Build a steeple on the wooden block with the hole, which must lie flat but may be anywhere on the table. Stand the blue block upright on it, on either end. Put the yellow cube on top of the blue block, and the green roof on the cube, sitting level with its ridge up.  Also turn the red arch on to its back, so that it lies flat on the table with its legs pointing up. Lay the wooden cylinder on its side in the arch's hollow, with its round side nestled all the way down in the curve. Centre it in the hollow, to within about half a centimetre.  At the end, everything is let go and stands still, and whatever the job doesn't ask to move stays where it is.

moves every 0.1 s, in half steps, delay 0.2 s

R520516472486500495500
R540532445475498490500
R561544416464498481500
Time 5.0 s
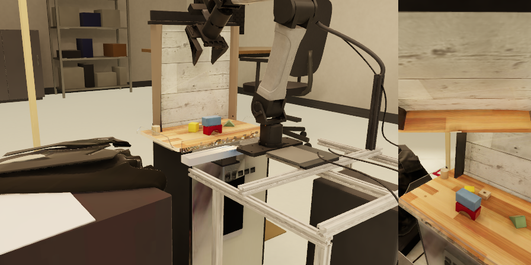C515 R504525579461569561583498556073

R574554398459498475500
R580570387452496470500
R583582382447496467500
R576588392447498467500
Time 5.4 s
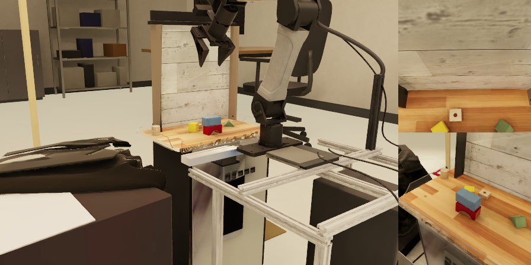C515 R512527569465577553583499556073

R566586402450498466500
R549568426462498475500
R536554444470498480500
R524536463479498488500
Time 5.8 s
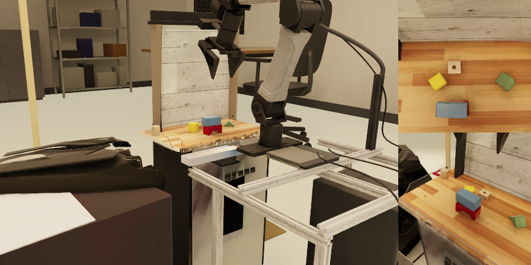C515 R520537557476590536583500556073

R519528474484498491500
R515524479489498492500
R515522479487498493500
R512522479487498493500
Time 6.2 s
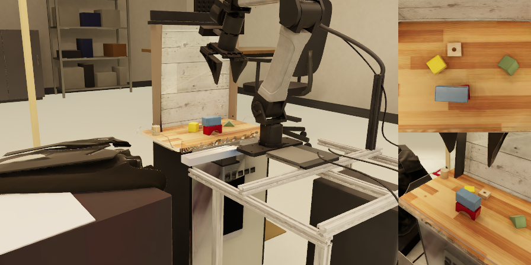C515 R522538555478592533583500556073

R512520479487498493500
R510518483489498495500
R507512487494500495500
R504506495
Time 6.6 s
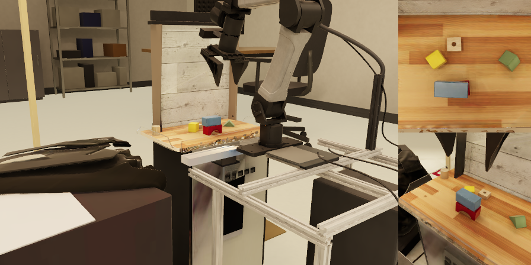C515 R523540553480593529582500557073

hold
hold
hold
R494502505495516496500
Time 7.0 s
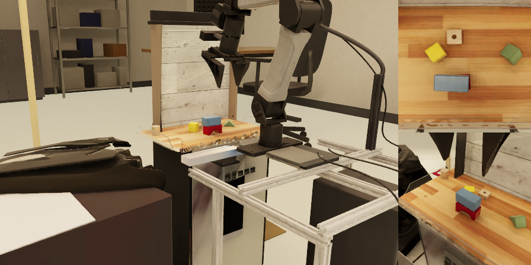C515 R523541552481594528582500557073

R489504509490532493500
R483510510481550491500
R479506512480564493500
R475508514475574494500
R472512512469580495500
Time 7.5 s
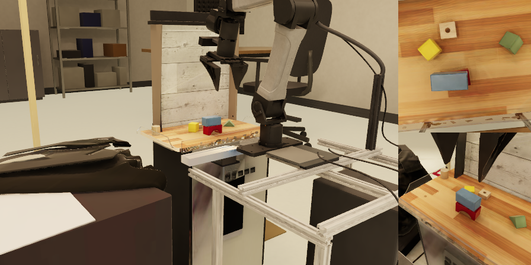C515 R522544553490598520591501542073

R468514514465584497500
R467514515463586500500
R468518514462586505500
R464522509460586508500
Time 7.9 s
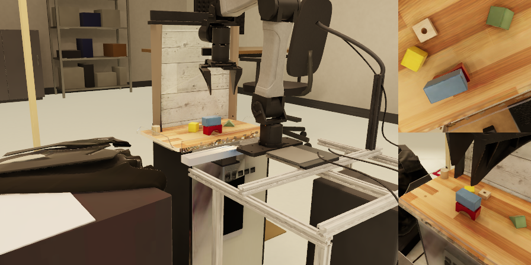C515 R518549554500600502600500505073

R459522515462584515491
R451518526466584520491
R451514534471582523490
R452510539474580526500
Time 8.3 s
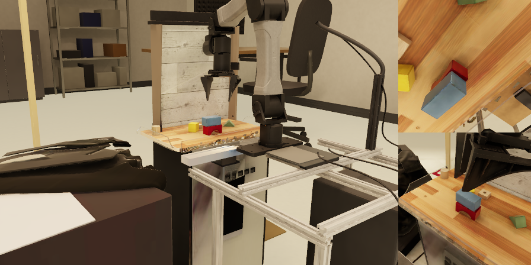C515 R515554556495598482593498464059

R457506538481572526491
R465506531486564527500
R477510515486548519500
R486510505487536515500
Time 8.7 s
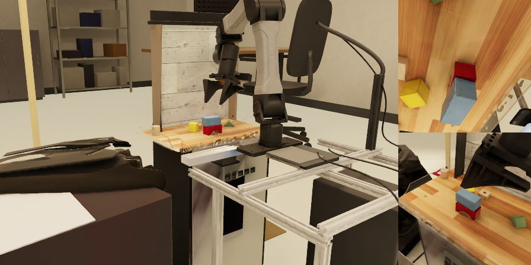C515 R511556559477594474575500433053

R490502507495522511500
R490498510500514507500
R489496515504508505500
R491496516505506504500
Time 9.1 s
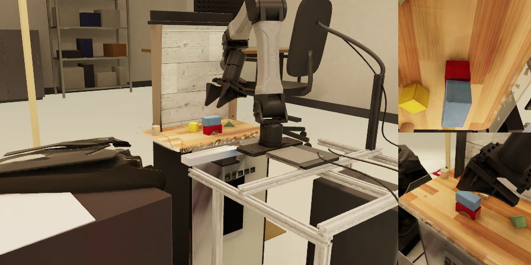C515 R511558558470591471565497424052

R492496514505504504500
R492496514505504504500
R493496513505504504500
R496496509
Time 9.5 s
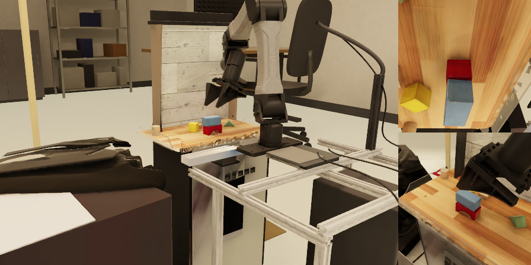C515 R510558559468590471564498423052

R497498508
R499496504
R500496503
hold
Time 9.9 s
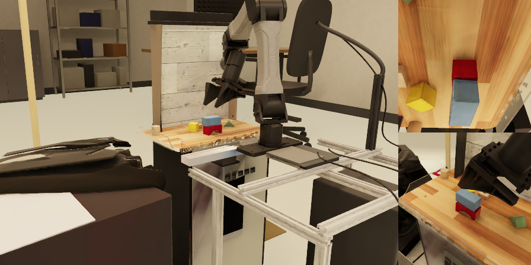C515 R510558560467590473563500422052

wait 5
R502512514504508501500
R504526525507518500500
R510548524506522502500
R515564516503520500500
R513566507498514499500
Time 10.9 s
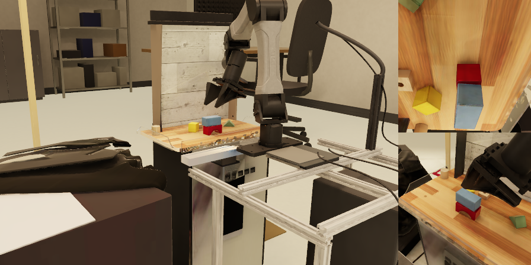C515 R511560563465591478558503419052

R508562503497508500500
R502554497496504499500
R504550488491502499500
R502538487490500497500
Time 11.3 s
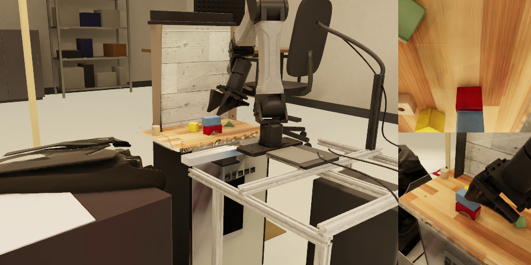C515 R512567564464591481553504415052

R502530487490500497500
R502526487491500499500
R502522487491500499500
R502522487491500499500
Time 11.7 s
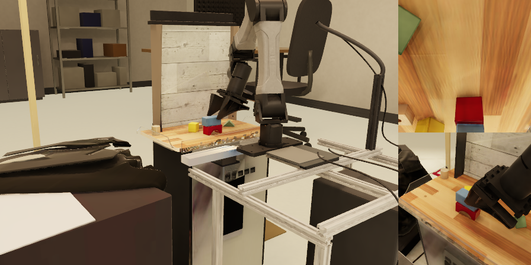C515 R512569564464591481553503415052

R502522484490500497500
R502520487491500499500
R501512491
R501504496
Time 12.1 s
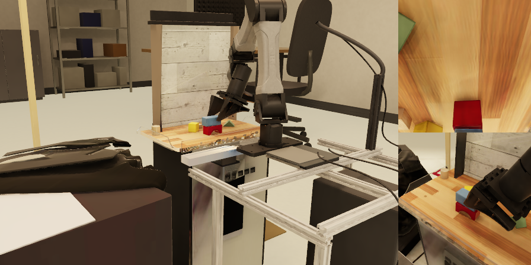C515 R513571562464591478553500415052

hold
hold
hold
hold
